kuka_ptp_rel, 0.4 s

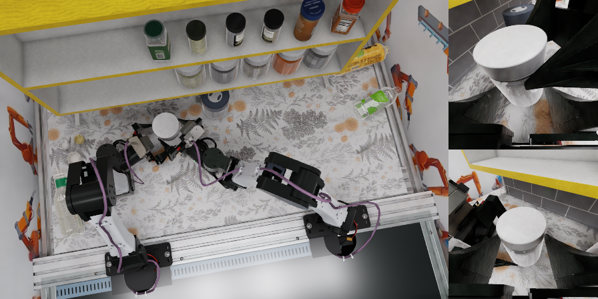R joints 58 129 62 69 18 5, 355 145 89, 78 63 3, 63 -77 -9, 83. L joints 3 120 29 84 67 16, 358 169 33, 42 -91 -5, -90 -41 -14, 84. Camera 36 42 1130, 22 -4 -98, -18 -98 0

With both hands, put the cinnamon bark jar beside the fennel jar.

R: PTP_REL {A1 -0.06, A2 -0.01, A3 -0.06, A4 0.06, A5 -0.09, A6 0.05}
R: GRIP(66.1)
L: GRIP(66.1)
